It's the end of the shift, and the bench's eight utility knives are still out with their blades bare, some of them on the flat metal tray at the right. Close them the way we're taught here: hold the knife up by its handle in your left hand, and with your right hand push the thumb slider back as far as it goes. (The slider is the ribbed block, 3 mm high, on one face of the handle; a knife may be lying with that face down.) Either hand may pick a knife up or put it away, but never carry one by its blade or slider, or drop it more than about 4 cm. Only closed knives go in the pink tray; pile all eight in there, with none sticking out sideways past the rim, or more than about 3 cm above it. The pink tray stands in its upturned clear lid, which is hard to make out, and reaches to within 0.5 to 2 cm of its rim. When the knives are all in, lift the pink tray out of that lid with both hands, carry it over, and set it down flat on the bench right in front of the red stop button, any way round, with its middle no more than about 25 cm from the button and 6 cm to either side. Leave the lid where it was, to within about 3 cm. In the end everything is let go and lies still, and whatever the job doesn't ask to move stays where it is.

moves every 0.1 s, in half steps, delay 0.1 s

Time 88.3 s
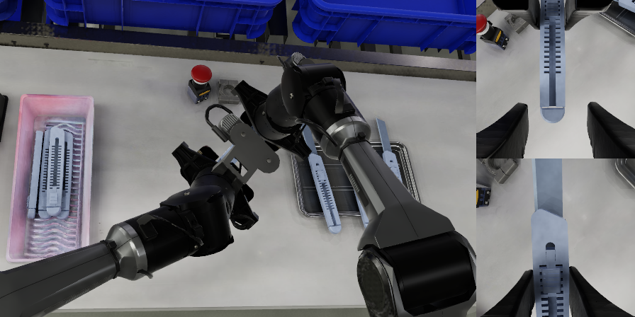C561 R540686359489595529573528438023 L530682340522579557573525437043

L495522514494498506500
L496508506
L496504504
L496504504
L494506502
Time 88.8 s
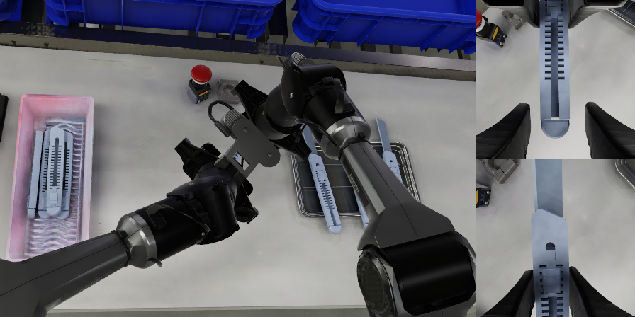C561 R540686359489595529573528438023 L531685343520581555573525437042

L496506502
L498504502
L498502500500498500460
L500500500500500500460
L500500500500500500474
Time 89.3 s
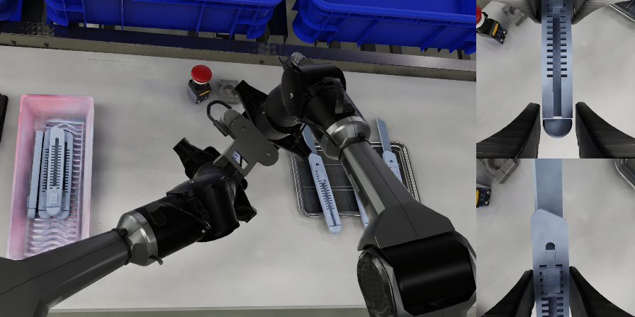C561 R540686359489595529573528438023 L530686343519581555573525437024

L500500500500500500480
L500500500500500500480
L500500500500500500480
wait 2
R500500500500500500523
R500500500500500500523
R500500500500500500518
hold
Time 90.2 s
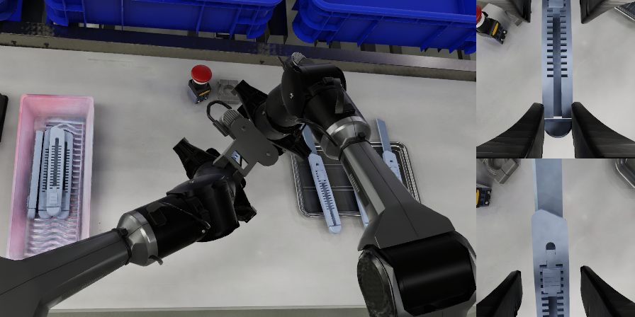C561 R540686359489595529573528438044 L530686343519582555573525437021

hold
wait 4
R505474490
R508446481
R508444481502500502500
R510446481509498515500 L496490496495504490490
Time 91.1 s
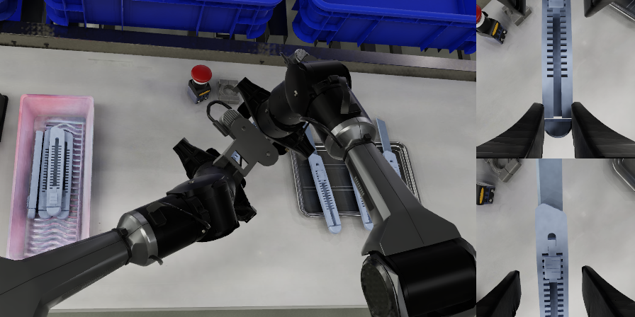C561 R540679357488595530573529438044 L530686343519582555573525437021

R514452479514496527500 L491480491487508481490
R516458479517492535500 L487468487482512471490
R511460485521492538500 L487454483479514462490
R509464491523492538500 L489448481477516458490
R507466492525492540500 L492448479477516456490
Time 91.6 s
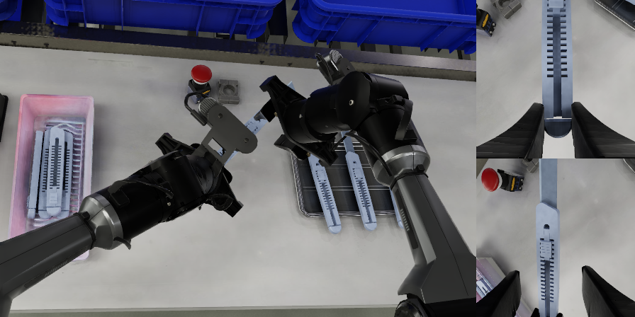C561 R543669351467586539567551445044 L525681341535584542573504431021

R507470492525492542500 L496450478477518454490
R504470494525492544500 L498448478475516454490
R500472496523492544487 L498448480476516452490
R498470498523492546487 L498446478474514452490
R492472493520490548492 L498448474472514452490
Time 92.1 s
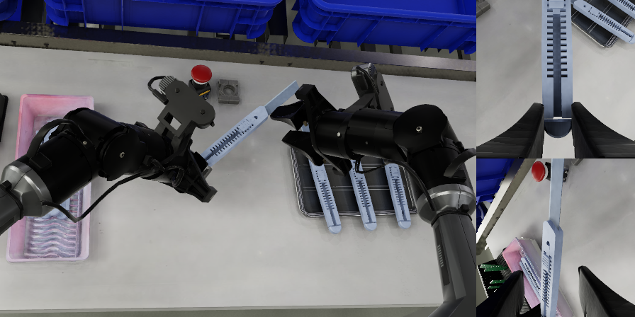C561 R546663349446568549554573459035 L520673338557578524563477426021

R489468491520490550500 L498448472470514452490
R486476495513492537500 L506460476479510462490
R486484497506494527500 L514472481486504475490
R488492499501496518500 L519482485489502483490
R488496499499496516500 L519486485489500485490
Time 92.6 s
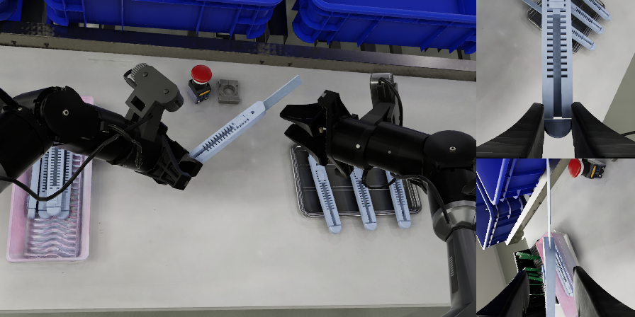C561 R546659348434552554542585470031 L516666336572569512552459425021

R486496499497496516500 L519486487489500485490
R486496499497496516500 L519486487489498485490
R490500499497498514500 L517488489491498489490
R494504502497498508500 L513492493493498491490
R498504502 L508494495494500494490
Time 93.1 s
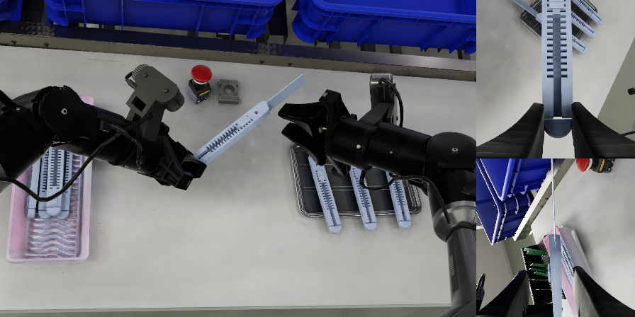C561 R545658348430548553538588470031 L518665335575566510550454427021

L506496494
L504500496
hold
hold
R485516519502498496500
R471536538504496494500
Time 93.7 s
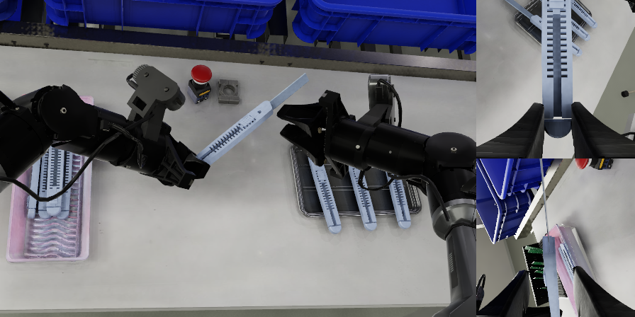C561 R545659348430548553537588470031 L518664335576564509550452428021

R460544553504496494500
R455542561504500494500
R477528536504502496500
R499516512
R515508491
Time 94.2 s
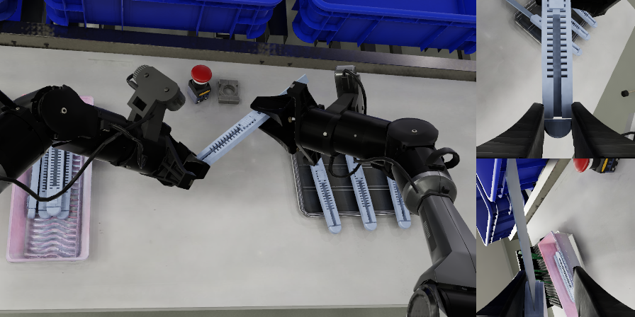C561 R538667356429549551539587471031 L518664335576564509550452428021

R519508483
R494506467
R469502454 L498494506
R448504442 L495492510
R435506435 L495492512504496498490
